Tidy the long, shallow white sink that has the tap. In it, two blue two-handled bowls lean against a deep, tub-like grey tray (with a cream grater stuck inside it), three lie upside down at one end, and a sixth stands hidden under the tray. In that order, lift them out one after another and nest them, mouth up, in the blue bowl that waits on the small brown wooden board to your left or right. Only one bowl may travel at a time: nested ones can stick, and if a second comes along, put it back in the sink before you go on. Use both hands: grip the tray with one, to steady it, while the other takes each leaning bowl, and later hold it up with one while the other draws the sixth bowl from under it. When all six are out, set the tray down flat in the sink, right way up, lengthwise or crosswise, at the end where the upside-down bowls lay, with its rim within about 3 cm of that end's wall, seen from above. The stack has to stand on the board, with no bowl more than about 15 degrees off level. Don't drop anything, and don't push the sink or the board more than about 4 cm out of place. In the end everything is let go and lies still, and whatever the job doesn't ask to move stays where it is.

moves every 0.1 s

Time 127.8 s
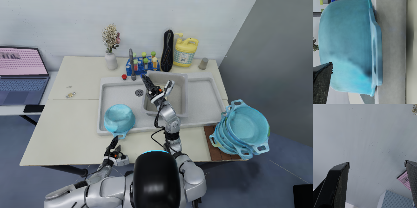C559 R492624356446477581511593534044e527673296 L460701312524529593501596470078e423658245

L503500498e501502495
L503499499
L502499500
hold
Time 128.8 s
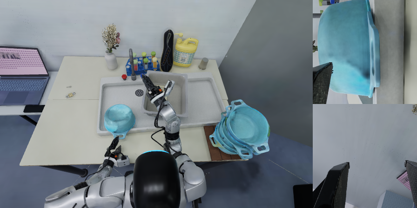C559 R492624356446477581511593534044e527673296 L460701311525529593501595470078e423659244

L500499501500500500460
L500499500500500500460
L500500500500500500464
L499500500500500500483
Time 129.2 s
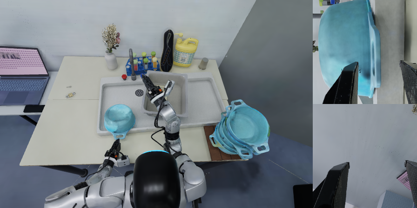C559 R492624356446477581511593534044e527673296 L461701311525529593501595470031e423659244

L499500500500500500494
hold
hold
hold
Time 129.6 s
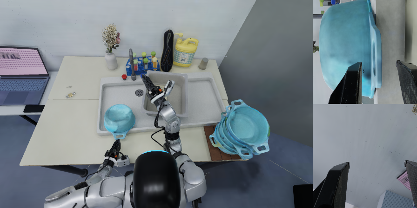C559 R492624356446477581511593534044e527673296 L461701311525528593501596470028e423659244

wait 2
L502503507
L504506513500501501500
L504506511
L504507508
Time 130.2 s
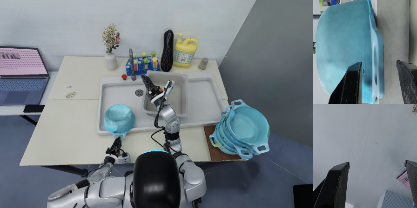C559 R492624356446477581511593534044e527673296 L461702315525528593501596471028e424662246

L504505508
L505504510
L504504508
L504503508
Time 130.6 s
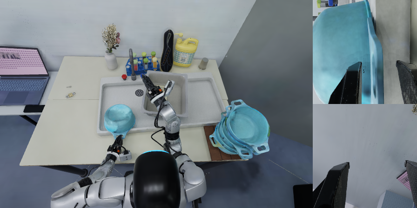C559 R492624356446477581511593534044e527673296 L462704318525529592500595470028e424665247

L503502507
L503502507
L503502506
L503501504
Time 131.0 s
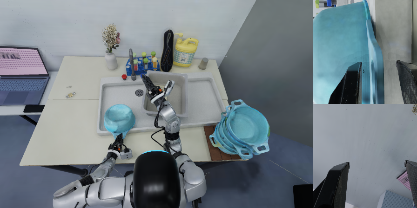C559 R492624356446477581511593534044e527673296 L463704320525529592500595470028e425667248

L502500502
L501499501
L501499501
L502498501
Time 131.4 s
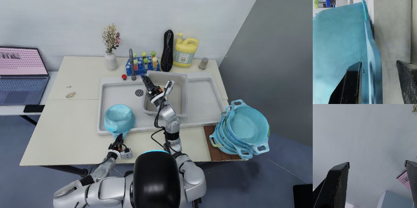C559 R492624356446477581511593534044e527673296 L463705320526529592500595470028e425667248

L501498502
L501498501
hold
hold
hold
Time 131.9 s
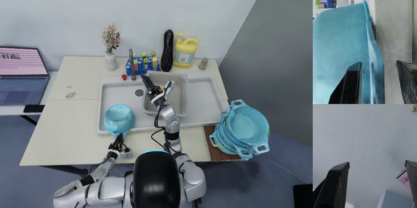C559 R492624356446477581511593534044e527673296 L463704321526529592500595470028e425667249

L501500500501500500472
L501500500501500500472
L500500500500500500486
L499506498496500500495
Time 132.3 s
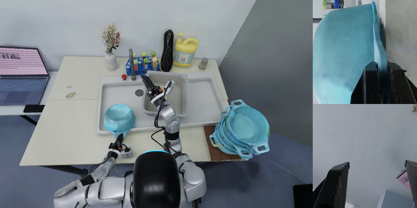C559 R492624356446477581511593534044e527673296 L464702321526525593500597474006e425668249

L499506498497500500495
L499506498497500500495
L499506498
L499506498
L499500498499499500495
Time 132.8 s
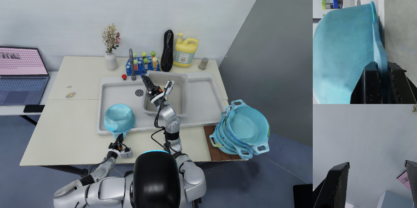C559 R492624356446477581511593534044e527673296 L463703321526526593500596473006e425667249

L500495499500499500495
L500482503503499499495
L500471507507499498495
L500457519509499498495
